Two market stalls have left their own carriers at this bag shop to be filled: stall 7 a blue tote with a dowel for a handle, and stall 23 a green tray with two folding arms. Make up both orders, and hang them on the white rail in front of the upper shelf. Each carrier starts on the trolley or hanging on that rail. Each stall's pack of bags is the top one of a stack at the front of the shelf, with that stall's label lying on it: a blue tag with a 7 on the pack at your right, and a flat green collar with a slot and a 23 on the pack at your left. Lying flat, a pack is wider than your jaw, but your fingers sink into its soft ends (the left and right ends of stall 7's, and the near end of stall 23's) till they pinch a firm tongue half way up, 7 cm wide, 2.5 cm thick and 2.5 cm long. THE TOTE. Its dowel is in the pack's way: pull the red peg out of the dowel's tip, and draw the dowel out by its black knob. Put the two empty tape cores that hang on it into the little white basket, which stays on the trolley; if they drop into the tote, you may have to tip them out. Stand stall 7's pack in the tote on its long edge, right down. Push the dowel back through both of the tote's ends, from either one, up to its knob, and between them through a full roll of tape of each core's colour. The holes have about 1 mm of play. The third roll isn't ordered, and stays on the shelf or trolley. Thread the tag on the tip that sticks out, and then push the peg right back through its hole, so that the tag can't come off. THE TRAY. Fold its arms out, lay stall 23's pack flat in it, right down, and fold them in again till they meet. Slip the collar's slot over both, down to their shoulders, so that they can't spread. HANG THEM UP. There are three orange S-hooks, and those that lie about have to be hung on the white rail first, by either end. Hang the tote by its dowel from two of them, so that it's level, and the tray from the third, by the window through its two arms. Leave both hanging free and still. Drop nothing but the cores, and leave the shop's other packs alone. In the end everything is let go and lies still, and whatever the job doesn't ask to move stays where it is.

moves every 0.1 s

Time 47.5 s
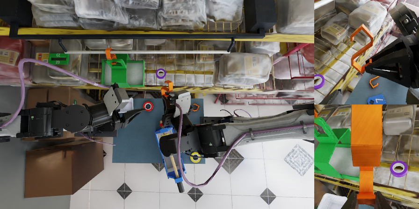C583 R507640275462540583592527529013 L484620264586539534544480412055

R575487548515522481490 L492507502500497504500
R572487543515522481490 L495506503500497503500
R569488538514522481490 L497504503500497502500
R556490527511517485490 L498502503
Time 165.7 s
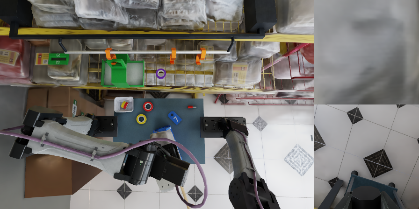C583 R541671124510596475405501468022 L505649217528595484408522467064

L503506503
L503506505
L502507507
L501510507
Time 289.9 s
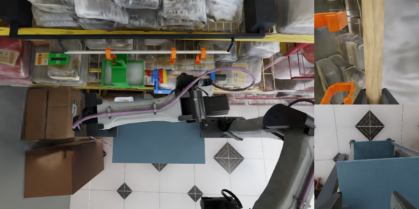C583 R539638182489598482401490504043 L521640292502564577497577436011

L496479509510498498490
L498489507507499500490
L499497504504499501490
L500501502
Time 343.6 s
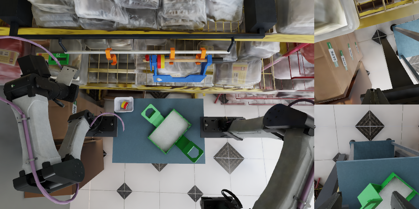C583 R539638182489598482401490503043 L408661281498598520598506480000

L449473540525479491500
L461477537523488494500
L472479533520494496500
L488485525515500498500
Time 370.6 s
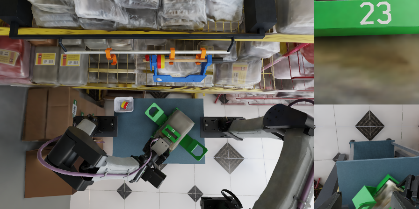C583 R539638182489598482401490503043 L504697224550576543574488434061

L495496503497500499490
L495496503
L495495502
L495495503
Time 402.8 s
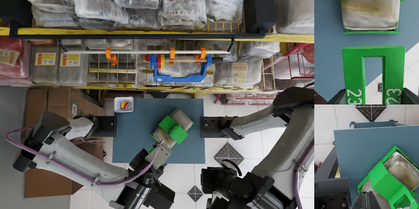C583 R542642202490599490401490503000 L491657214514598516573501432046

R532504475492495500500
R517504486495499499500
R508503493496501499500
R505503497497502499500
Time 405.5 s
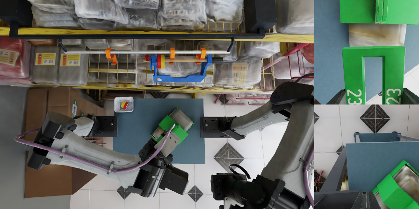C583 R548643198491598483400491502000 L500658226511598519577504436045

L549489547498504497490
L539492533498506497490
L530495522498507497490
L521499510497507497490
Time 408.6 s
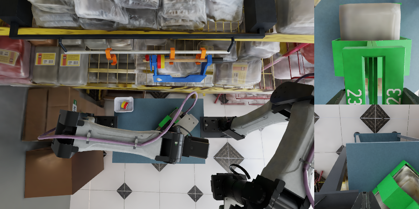C583 R548643198491598483400491502000 L515661239515598515572500431046

L501507500
L500509500
L499511500
L498514500
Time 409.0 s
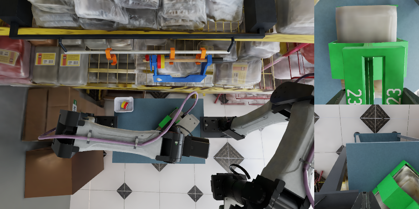C583 R548643198491598483400491502000 L516662239516598515572499431046

L497516501
L497516501
L497517501
L498517500
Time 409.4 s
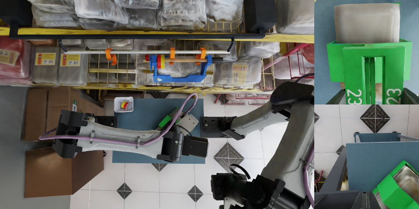C583 R548643198491598483400491502000 L516665239515598515572499431046

L498521500
L499524500
L499527500
L499528500
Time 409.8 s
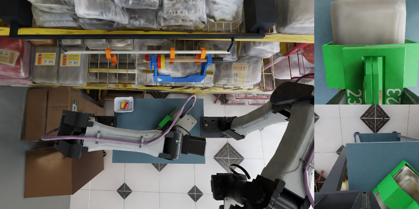C583 R548643198491598483400491502000 L515671239514598515572500431046

L500528500
L501528500
L500526500
L500525500
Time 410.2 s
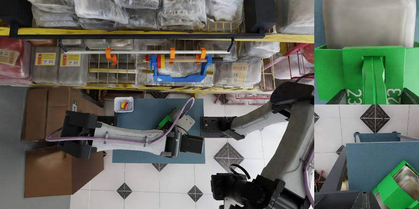C583 R548643198491598483400491502000 L515678239514598515572500431046

L500518500
L500511500
L499507500
L499505500
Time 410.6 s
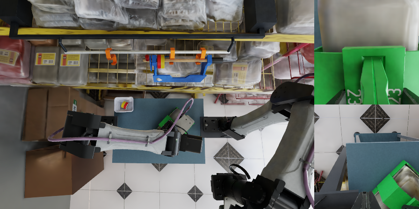C583 R548643198491598483400491502000 L515681239514598515572500431046

L499505499
L498505500
L499504499
L499503499
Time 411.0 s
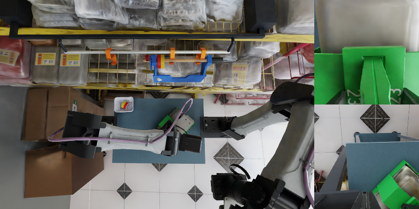C583 R548643198491598483400491502000 L515682239515598515572500431046

hold
hold
hold
hold
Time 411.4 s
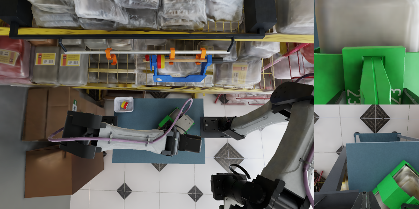C583 R548643198491598483400491502000 L515682239515598515572500431046

L499500500500500501521
L499500500500500501521
L499500500500500501520
hold
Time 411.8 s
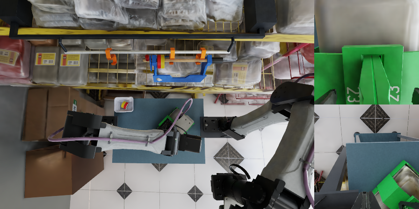C583 R548643198491598483400491502000 L515682239515598514572499431065

hold
hold
hold
hold
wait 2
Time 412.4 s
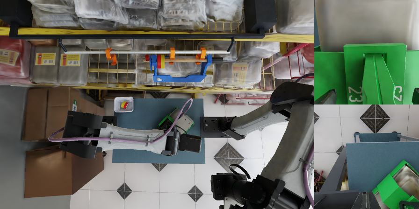C583 R548643198491598483400491502000 L514682239514598515572500431066

L501498500
L502498500
L502498500
hold
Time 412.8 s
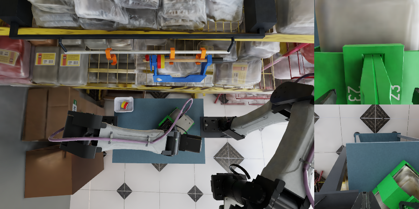C583 R548643198491598483400491502000 L515682239514598515572500431066

hold
hold
hold
L498489500501500500520
L496478500501500501520
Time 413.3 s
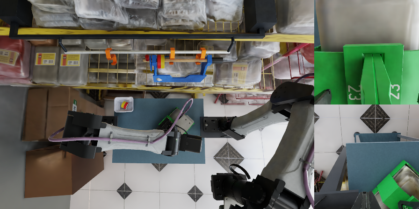C583 R548643198491598483400491502000 L515681239513598515572501431080

L496463499501500500511
L495452500
L495449500500501498500
L494449499499502497500
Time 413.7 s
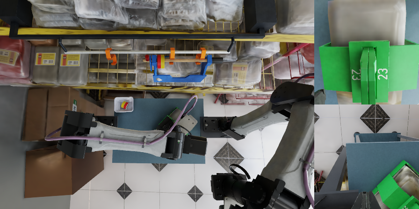C583 R548643198491598483400491502000 L516670239514598515572500431085

L498462499497508496500
L501474499495514494500
L513482499490529485500
L525483500485541476500
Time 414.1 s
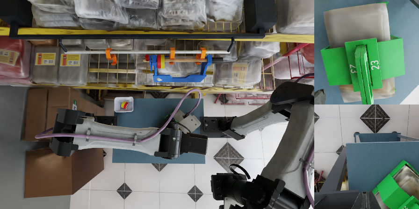C583 R548643198491598483400491502000 L517663239521597507560492420085

L527483505485546467500
L530480506487548460500
L527475498491548453500
L527469491493548447500
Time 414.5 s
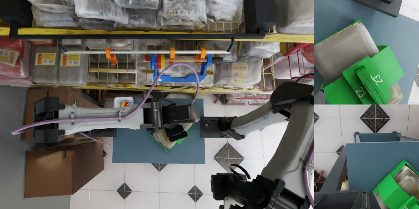C583 R548643198491598483400491502000 L519664245544588481521469407085

L525463485496547442500
L523457483497546437500
L512457484500543436500
L502457485502541435500
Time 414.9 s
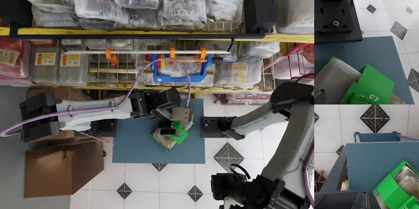C583 R548643198491598483400491502000 L521663244566560455472464411085

L487469488506536441500
L477479492508531447500
L475487492508525457500
L478491493507520466500
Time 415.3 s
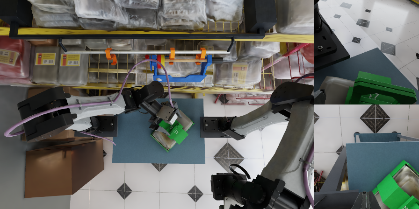C583 R548643198491598483400491502000 L515664244572534440442482421085

L487487492505515475500
L493485492504511481500
L496484493503508486500
L495489494501506490500
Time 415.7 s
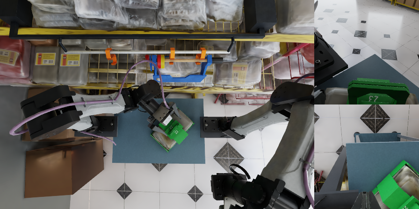C583 R548643198491598483400491502000 L514663243571527435434494425085

L495492495500505493500
L495493495500505494500
L496494496500504495500
L497496498500502497500
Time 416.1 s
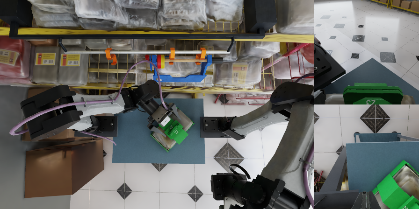C583 R548643198491598483400491502000 L513661242570523433431497427085

L498498499
hold
hold
hold
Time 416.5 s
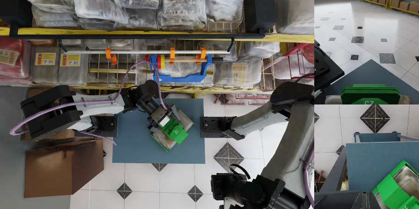C583 R548643198491598483400491502000 L512661242570522432431497428085

hold
L504507500501499499500
L507515499502499498500
L509525497
L510532495501499501500
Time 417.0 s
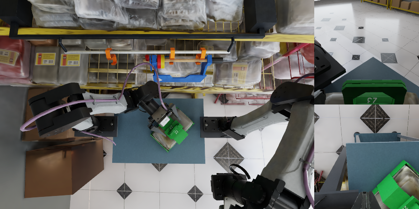C583 R548643198491598483400491502000 L513666242570522432431498428085

L510526495
L510519495
L509515497
L508515496
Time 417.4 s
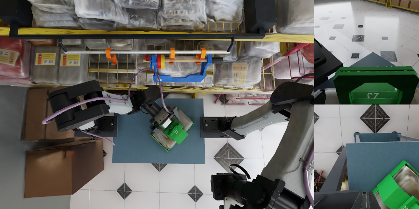C583 R548643198491598483400491502000 L515672241570522432430499428085

L506512497
L504507498
L503504499
L502504499
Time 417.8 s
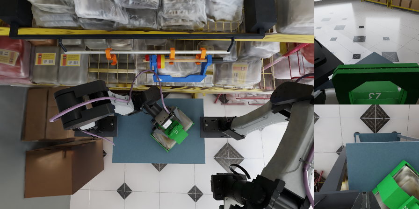C583 R548643198491598483400491502000 L516673240570522432430501428085

L502505499500499503500
L502506499500499503500
L501505499500499503500
L501504499
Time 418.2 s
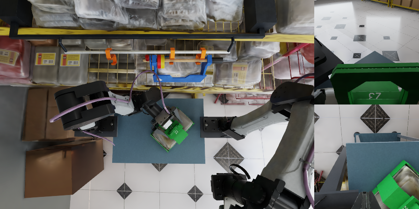C583 R548643198491598483400491502000 L516674240570523433431500428085

L501503500
L501502500
hold
hold
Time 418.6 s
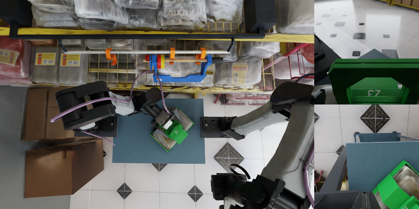C583 R548643198491598483400491502000 L516675240570524433431499427085

hold
L501498500
L501498500
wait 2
L500499500500500499460
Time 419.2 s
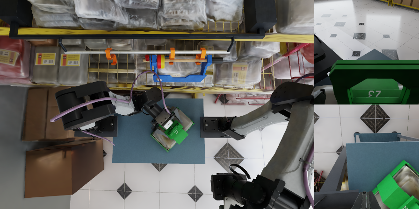C583 R548643198491598483400491502000 L516675240570524433431499427076

L500499500500500499460
L500499500500500499460
L501499501500500500460
L501499501500500500460
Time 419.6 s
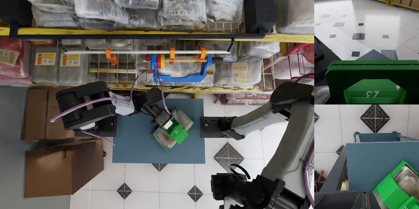C583 R548643198491598483400491502000 L516675240570524433431498428064

L501499501500500500460
hold
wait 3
L499492500
L498486500499500501490
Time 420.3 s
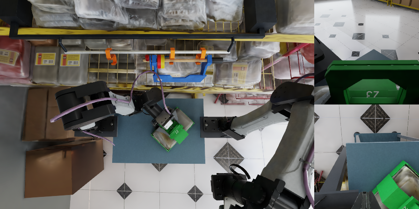C583 R548643198491598483400491502000 L516675240570524433431498428064

L496474500
L495462499
L496455500500497498490
L498448501501495494490
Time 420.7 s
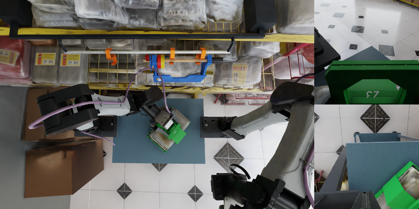C583 R548643198491598483400491502000 L514671240570530436435490425064

L502451507503489490490
L503457511504483488490
L502468520505472489490
L503472527507463489490
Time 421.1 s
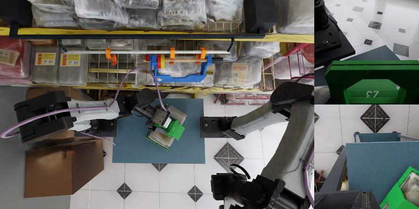C583 R548643198491598483400491502000 L511669244580537453453490412064

L500467532507459486490
L500459536508457482490
L498454537507457480490
L497452534506458480490
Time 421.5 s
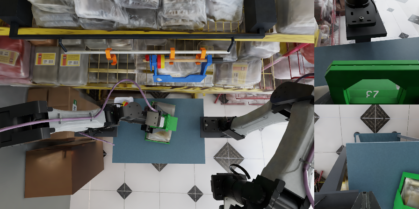C583 R548643198491598483400491502000 L506672249589543488488496401064

L496448530506460481490
L494446528506461482490
L491440524506463483490
L488438520505465483490
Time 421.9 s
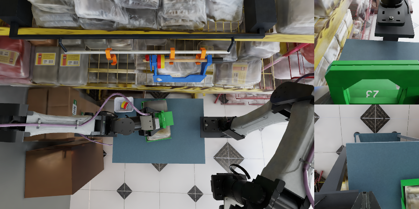C583 R548643198491598483400491502000 L501668251589543516516505401064

L487433519504466482490
L489427519502467480490
L486427526502465479490
L480432532502463479490
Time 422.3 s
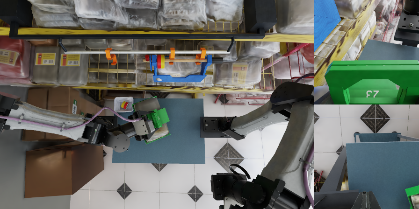C583 R548643198491598483400491502000 L495660252584540537537509408064

L469444541502459482490
L458456547502456485490
L451461552503456486490
L446463553505457487490
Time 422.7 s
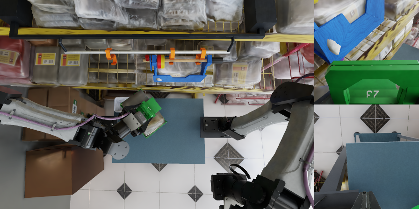C583 R548643198491598483400491502000 L485655261568539562565509424064

L444463553506460487490
L442463551506462487490
L445463550506463487490
L448463547507465487490
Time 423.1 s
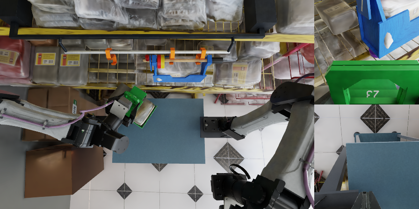C583 R548643198491598483400491502000 L471653273546541579585504448064

L455465544510467489490
L459467543512468490490
L468467541516469492490
L475467540518470494490
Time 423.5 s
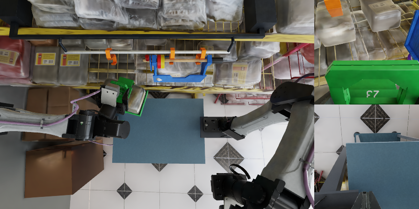C583 R548643198491598483400491502000 L460652285521542588597501476064

L483466534519475495490
L488466529519479495490
L493465520519486494490
L495462515519490494490
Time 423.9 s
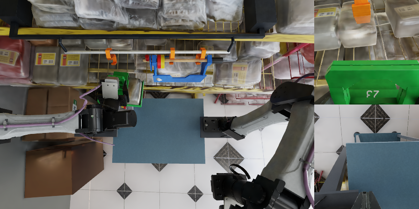C583 R548643198491598483400491502000 L457653290506541591600504492064

L496463511518493495490
L495464510518494496490
L494465510517494497490
L493465510517494497490
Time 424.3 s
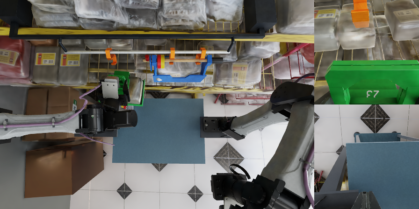C583 R548643198491598483400491502000 L458651291506539592600501493064

L493467510517494497490
L492471509516494498490
L492477507513495500490
L494483505511496502490
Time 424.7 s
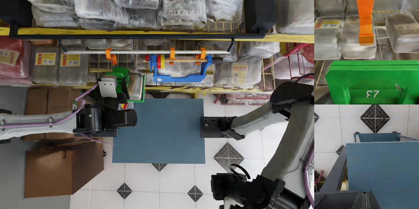C583 R548643198491598483400491502000 L458647292504533594600498496064

L495486504509497502490
L495490503507498502490
L496494502505498502490
L498496501503499501490
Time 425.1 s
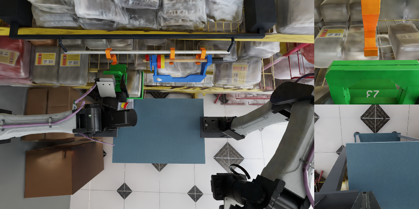C583 R548643198491598483400491502000 L457644293502527596600499498064

L499499501
hold
hold
hold
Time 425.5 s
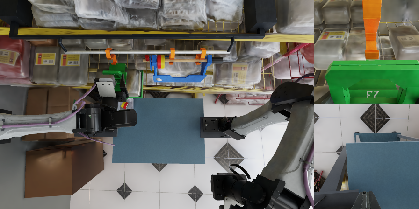C583 R548643198491598483400491502000 L456643293502526597600500498064

hold
hold
hold
L499502499
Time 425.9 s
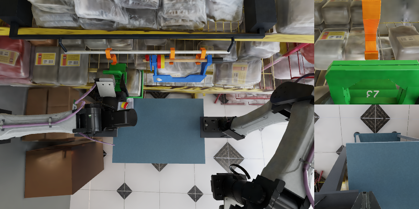C583 R548643198491598483400491502000 L457643293502526597600499498064

L499502499
L499502499
L499502501
L500501502
L500501504
L500502505
L501502505
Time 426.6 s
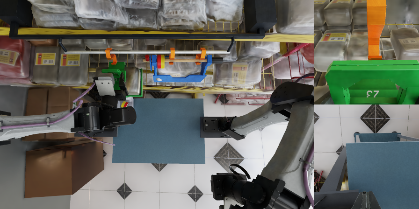C583 R548643198491598483400491502000 L456643295500525597600499500064

L503502505
L505502505
L505503505497502499490
L506504505497502499490
